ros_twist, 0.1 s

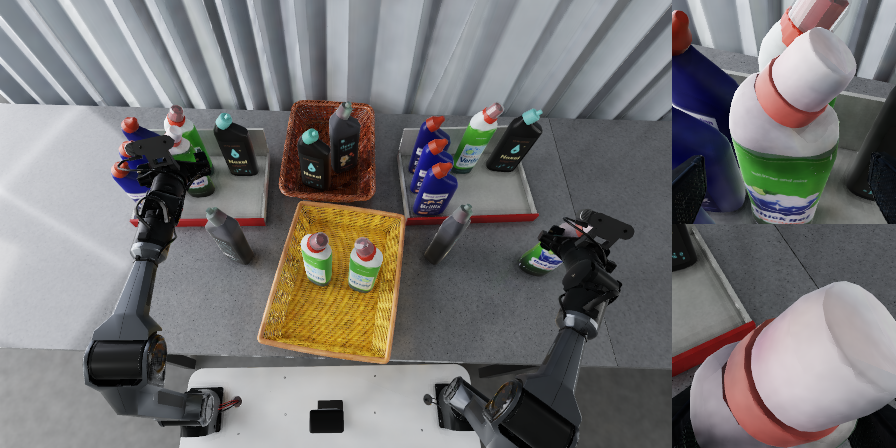R 316 -526 176, 67 -37 -65, -50 -87 -1, 66. L 510 335 214, 84 22 -50, 25 -97 0, 91. Camera -4 -8 926, 44 -1 -90, -2 -100 1

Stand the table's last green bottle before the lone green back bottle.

right_twist: {linear: {x: -0.013, y: 0.007, z: 0.049}, angular: {x: 0.08, y: 0.11, z: 0.02}}
right_gripper: {position: 0.026}
left_twist: {linear: {x: 0.000, y: 0.000, z: 0.000}, angular: {x: 0.00, y: 0.00, z: 0.00}}
left_gripper: {position: 0.091}
